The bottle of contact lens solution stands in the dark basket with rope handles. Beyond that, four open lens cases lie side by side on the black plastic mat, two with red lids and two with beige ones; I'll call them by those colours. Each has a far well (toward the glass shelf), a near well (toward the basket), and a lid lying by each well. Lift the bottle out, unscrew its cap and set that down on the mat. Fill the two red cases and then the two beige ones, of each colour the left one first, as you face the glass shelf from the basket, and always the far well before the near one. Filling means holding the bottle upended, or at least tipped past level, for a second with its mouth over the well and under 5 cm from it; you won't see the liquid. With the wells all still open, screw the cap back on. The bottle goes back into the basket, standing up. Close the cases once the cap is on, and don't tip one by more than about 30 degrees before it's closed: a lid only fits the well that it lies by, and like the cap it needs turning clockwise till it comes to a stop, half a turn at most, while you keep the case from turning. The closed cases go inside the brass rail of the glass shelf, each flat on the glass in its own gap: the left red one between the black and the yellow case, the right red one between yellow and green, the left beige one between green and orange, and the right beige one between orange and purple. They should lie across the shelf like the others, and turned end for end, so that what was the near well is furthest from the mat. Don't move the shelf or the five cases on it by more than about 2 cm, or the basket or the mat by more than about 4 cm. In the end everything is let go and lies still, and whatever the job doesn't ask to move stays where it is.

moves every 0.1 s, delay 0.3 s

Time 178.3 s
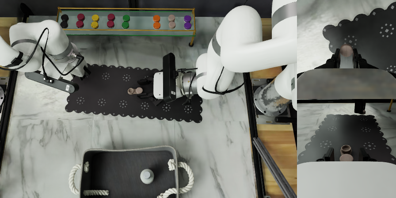C570 R494738346406535501499500400046 L440736360500600500592500461026

L565498480500512499500
L565498480500511500500
L556498483500509499500
L546499486500508498500
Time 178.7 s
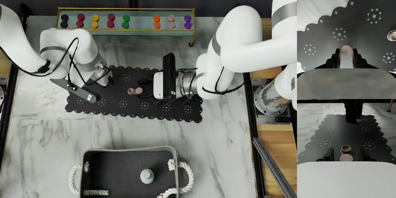C570 R494738346406535501499500400046 L463735351500600500584500446026

L527504492500505499500
L513509496
L504506499
L502502499
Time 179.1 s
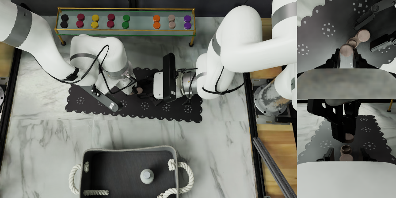C570 R494738346406535501499500400046 L482735345500600500577500436026

hold
hold
hold
hold
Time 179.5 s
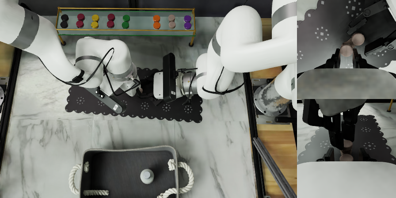C570 R494738346406535501499500400046 L486737345500600500576500434026

L500502499
L500504500
L499505500
L499504500
R500500500500500500472 L499503500
R500499500500500500472 L500503500
R500499500500500500481 L500503500
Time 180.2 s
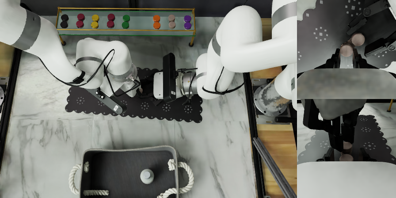C570 R494738346406535501499500400046 L486738345501600500576500434026

R500500500500500501493 L500503500
R500500500500500501493 L499503500500508500500
R500500500500500500494 L498503501500517501500
R499499500500500500504 L497503502500524501500
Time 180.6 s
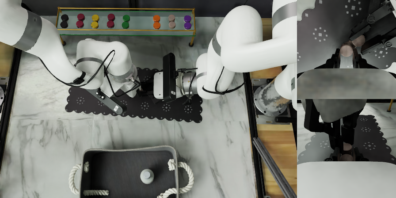C570 R494738346406535501499500400025 L486739345501600500576500434026

R499499500500500500490 L497502502500529500500
L497502503500534500500
R500500500500500500504 L498501504500537500500
L499500504500538500500
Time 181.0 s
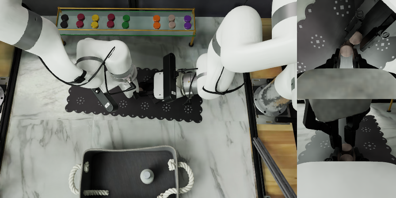C570 R494738346406535501499500400025 L485740345501600500552500415026

L499500504500540501500
L500501504500539501500
L501501504500538500500
L502501504500533500500
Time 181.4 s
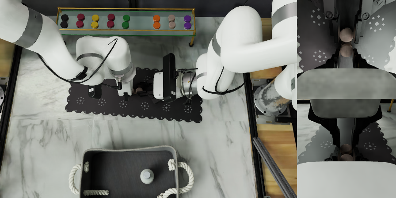C570 R494738346406534501499500400025 L485740346501600500503500400026

L502500503500530500500
L501500503500525500500
L501501502500520500500
L501501501500510500500
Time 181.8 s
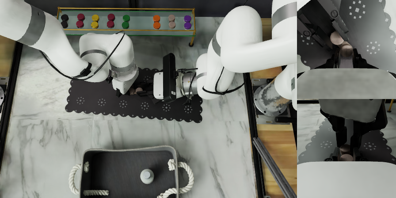C570 R494738346406534501499500400025 L485740348500600500447500416026

hold
hold
hold
L499500501500500500514
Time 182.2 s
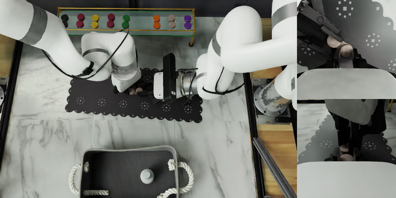C570 R494738346406535501499500400025 L486740348501600500424500435026

L499500501500500500508
L499500500500488500505
L499499498500476500500
L498499497500466500500
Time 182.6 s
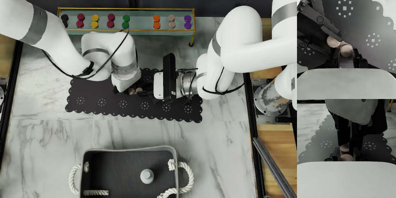C570 R494738346406535501499500400025 L486740348501600500424500435032

L498499496500459500500
L497500495500454500500
L498500494500452500500
L499500495500454500500
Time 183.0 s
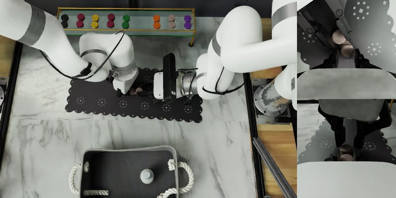C570 R494738346406535501499500400025 L485740348500600500460500409035

L501499495500456500500
L501499496500465500500
L501499497500474499500
L501499498500487499488
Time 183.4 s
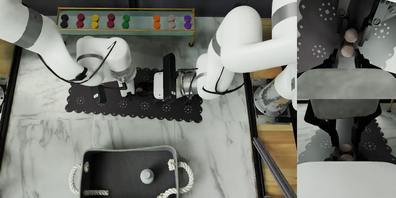C570 R494738346406535501499500400025 L485740346500600500532500405035

L500500499500498500488
L500500500500500500491
hold
L499501501500512500500
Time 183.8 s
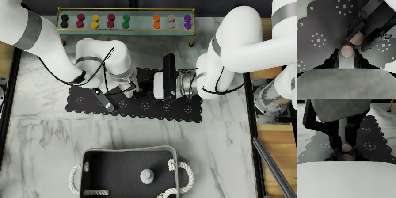C570 R494738346406535501499500400025 L485740345501600500560500420031

L499502502500524500500
L499501503500533500506
L498501503500541500500
L499501504500546501504
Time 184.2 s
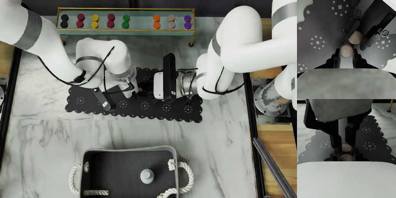C570 R494738346406535501499500400025 L485740345501600500548500413026

L500500504500549501490
L503500503500546500490
L503500503500544499504
R499500502 L503500501500535499500
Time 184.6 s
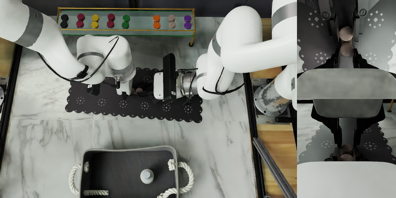C570 R494738346406535501499500400025 L484740347500600500483500401027

R499500503 L503499499500527500490
R500500502 L502499499500514500494
R500500502 L501500499500503500494
R500500502 L501500498500501500494
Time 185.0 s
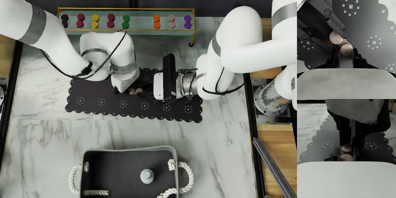C570 R494738345406534500500500400025 L485740349501600500430500429027

R500500502 L501500498500500500504
R500500502
R500500502
R500500502
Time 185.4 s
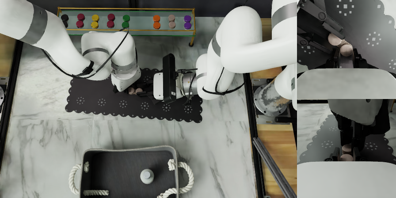C570 R494738345406535500500500400025 L486740349500600500425500434026

R500500502
R500500502
R500500502
R500499502
R500499502
R500500502
L500499498500500500514
L500499498500500500508
L501499497500486500505
L501499497500472500500
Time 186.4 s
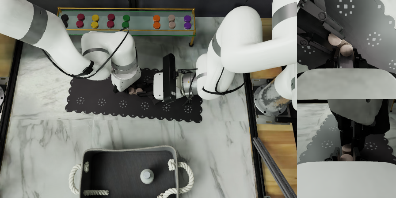C570 R494738346406535501499500400025 L486740349500600500425500434028

L501499496500462500500
L501500496500454500500
L502500497500460500500
L502500498500469500500
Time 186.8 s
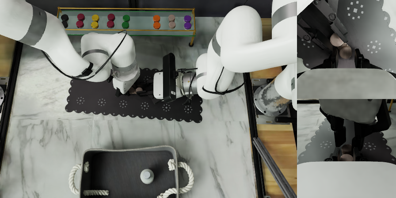C570 R494738346406535501499500400025 L486740348500600500449500414035

L501500496500484499500
L500500493
L499500495500500500486
L500499498500500500486
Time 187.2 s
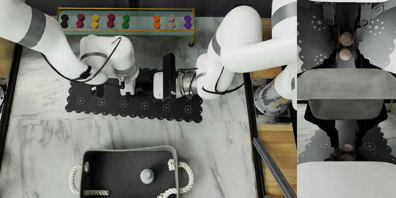C570 R494738346406535501499500400025 L487740346500600500501500400035

R500499501500500500527 L500500499500500500489
R500499502500500500527 L500500498500500500494
R500499501500500500520 L500493499500500500494
R500500500500500500506 L500486500500500500494
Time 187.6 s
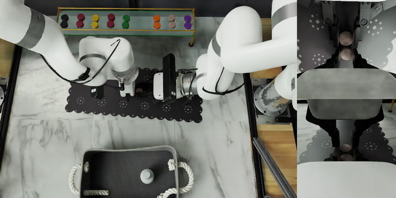C570 R494738346406535501499500400028 L487740345501600500502500400027

R506499500 L501469501500500500504
R512497499 L501455501
R527493499 L506454510500493498500
R539489500 L506462519500487499500
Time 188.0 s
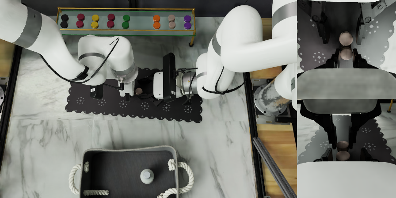C570 R494738346406534501499500400052 L486736345499600500501500400027

R546479500 L506468534500478500500
R548469500 L510469545500471499500
R541464500 L511468552501467499500
R533465499 L511467554501466499500
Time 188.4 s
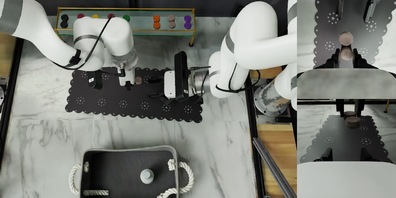C570 R506734346406534501499500400052 L487720350499600500517500401026

R521474499 L512474557500464498500
R512482500 L512481560500461498500
R506493500 L511494561500460500500
R501497500 L512501561501460500500
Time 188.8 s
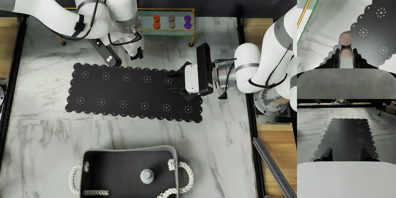C570 R522721346406535501499500400052 L491707372500600500563500422026

L510505552501467500500
L509504544500473499500
L507514528500482499500
L504525518500490500500
